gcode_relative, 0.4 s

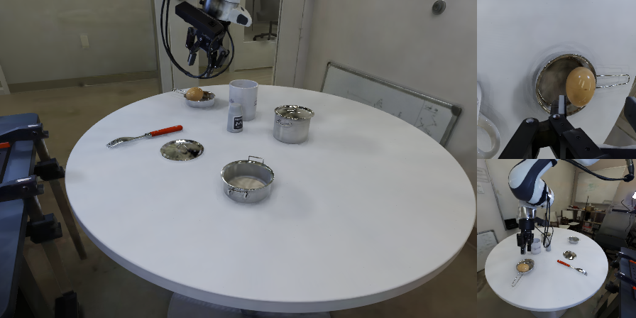R 619 287 115, -23 31 -92, -48 79 38, 62. Camera 314 -594 361, 39 77 -51, 90 -43 3

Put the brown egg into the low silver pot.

G91 G1 X0.1 Y4.4 Z-12.7 A0.0 B-0.1 C-0.2 S61.9
